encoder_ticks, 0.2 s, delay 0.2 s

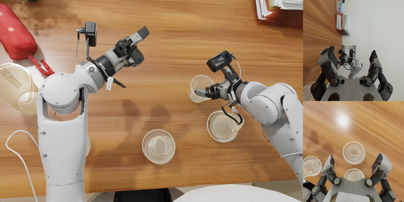R joints -66 -56 60 -111 -55 5 67, 452 -132 132, 52 33 -79, 54 -84 0, 120. L joints 79 -85 -96 -101 -6 12 -55, 492 118 289, 65 -76 0, -1 0 100, 96. Camera 149 206 864, 29 -18 -94, -1 -98 18
1294,1412,2727,784,1427,2107,2809,120,2947,1077,955,897,1977,2187,1427,96

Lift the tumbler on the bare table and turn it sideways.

1276,1406,2712,827,1410,2094,2753,120,2947,1077,955,897,1977,2187,1427,95
